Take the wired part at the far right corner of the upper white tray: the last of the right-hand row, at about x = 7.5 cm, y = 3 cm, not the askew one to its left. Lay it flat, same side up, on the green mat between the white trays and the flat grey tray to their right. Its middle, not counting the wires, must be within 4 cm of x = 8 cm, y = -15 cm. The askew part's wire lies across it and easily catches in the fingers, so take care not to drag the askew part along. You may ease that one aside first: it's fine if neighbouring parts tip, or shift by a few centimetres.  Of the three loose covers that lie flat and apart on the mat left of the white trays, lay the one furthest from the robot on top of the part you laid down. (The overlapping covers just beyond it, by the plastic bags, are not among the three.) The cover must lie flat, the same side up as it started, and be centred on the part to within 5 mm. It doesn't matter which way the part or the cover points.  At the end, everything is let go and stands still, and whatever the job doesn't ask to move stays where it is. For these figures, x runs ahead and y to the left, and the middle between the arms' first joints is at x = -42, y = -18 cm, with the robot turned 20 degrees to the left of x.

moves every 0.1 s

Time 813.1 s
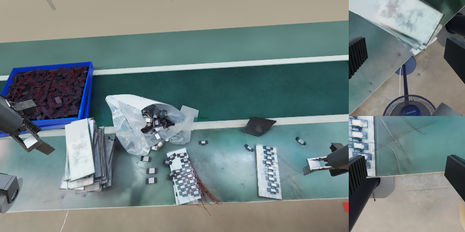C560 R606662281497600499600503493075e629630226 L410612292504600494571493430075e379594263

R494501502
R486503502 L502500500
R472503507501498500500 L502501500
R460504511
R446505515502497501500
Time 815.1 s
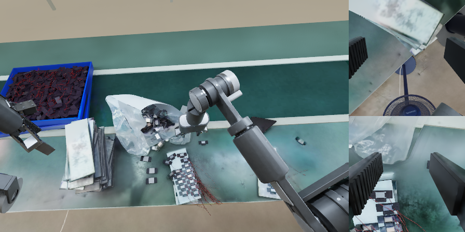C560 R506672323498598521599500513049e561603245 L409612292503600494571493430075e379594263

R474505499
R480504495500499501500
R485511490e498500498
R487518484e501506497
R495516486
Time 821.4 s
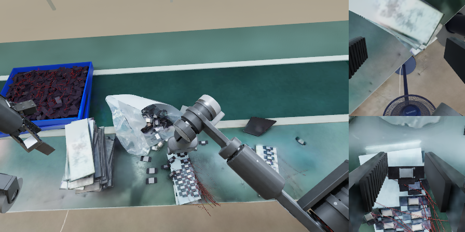C560 R498679309497598522599500513039e567608245 L409613292503600494571493430075e379594263

R510497496
R523498492
R533498488
R546502485
R553505483
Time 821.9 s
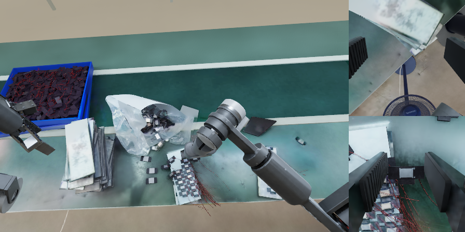C560 R512677302496597522599501513039e582615244 L409613292503600494571493430075e379594263

R553509483
R548510485500499499500
R538512488
R530513490
R520516493
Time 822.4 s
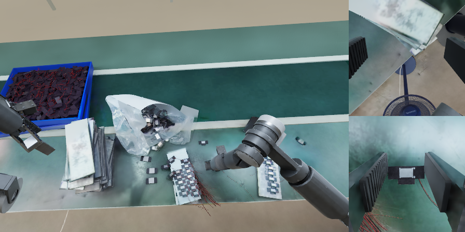C560 R531682295497598522599500514039e601623239 L409613292503600494571493430075e379594263

R513520495
R507517497
R504512498
R502508499
R501507499
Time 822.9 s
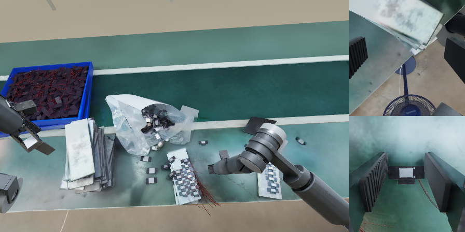C560 R534688293497598522599500514039e604626237 L409613292503600494571493430075e379594263

R500504499
hold
hold
hold
R500500500500500500514
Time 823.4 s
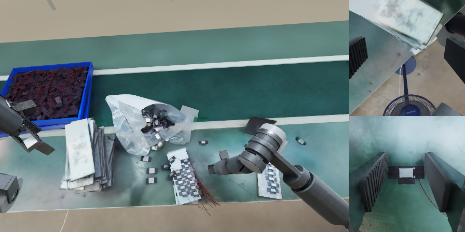C560 R534689294497598522599500514040e604626236 L409613292503600494571493430075e379594263

R501501500500500500512
R500501499500500500509
hold
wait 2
R501493500
R502486500
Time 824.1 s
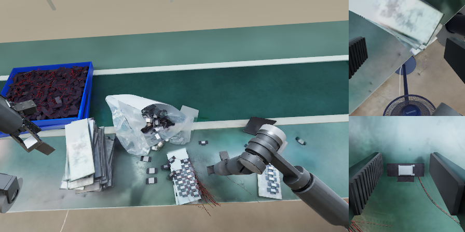C560 R534689293497598521599500514049e604626236 L409613292503600494571493430075e379594263

R513472499
R523462498
R538461498
R549465495
R556472494
